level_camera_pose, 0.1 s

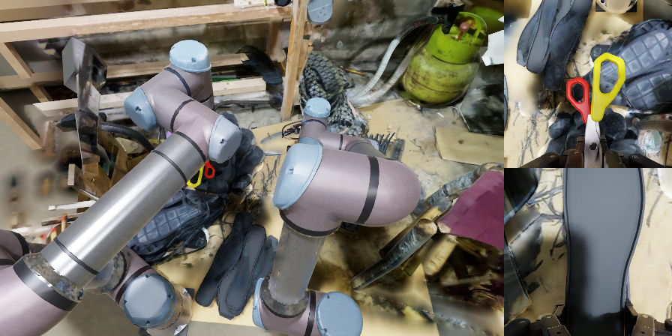R 217 973 618, 2 100 -2, -99 2 12, 63. L -115 692 491, 0 100 -1, -100 0 9, 17. Camera 1001, 2 85 53, 100 -2 0
R554743404502600498401502512063 L471673373500600499400500509017

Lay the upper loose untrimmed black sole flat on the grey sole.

R554743404502600498401502512028 L471673373500600499400500509000
